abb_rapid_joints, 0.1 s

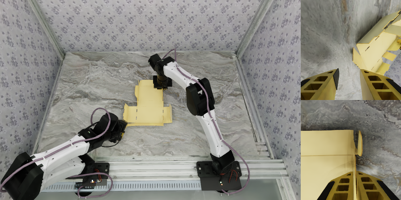R joints 31 142 125 -66 6 32, 449 -61 27, 17 -3 -99, -4 -100 3, 1. L joints -42 53 16 -13 1 -98, 191 143 45, 49 -42 -76, 67 -37 64, 30. Camera -186 15 942, 52 -1 -86, -1 -100 0
T_ROB_R: MoveAbsJ [30.6,141.6,124.8,-65.7,6.4,32.0], vmax, fine, tool0;
T_ROB_R: g_MoveTo 1.1;
T_ROB_L: MoveAbsJ [-41.6,52.7,16.4,-13.0,0.8,-98.4], vmax, fine, tool0;
T_ROB_L: g_MoveTo 30.4;

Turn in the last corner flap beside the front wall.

T_ROB_R: g_MoveTo 0.0;
T_ROB_L: MoveAbsJ [-41.1,50.8,14.5,-8.4,1.9,-100.9], vmax, fine, tool0;
T_ROB_L: g_MoveTo 31.5;
